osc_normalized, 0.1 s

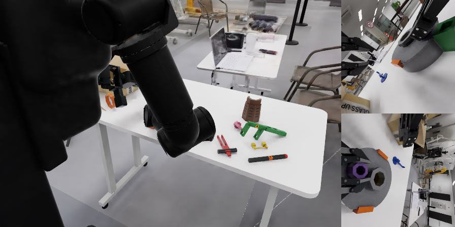R 442 44 71, 79 45 -41, 49 -87 0, 32. L 477 167 134, 88 -19 -43, -9 83 -55, 23. Camera -345 -555 631, 70 48 -52, 56 -83 -1

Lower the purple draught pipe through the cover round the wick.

[0.000, 0.000, 0.000, 0.000, 0.000, 0.000, 0.12, 0.000, 0.000, 0.000, 0.000, 0.000, 0.000, 0.58]
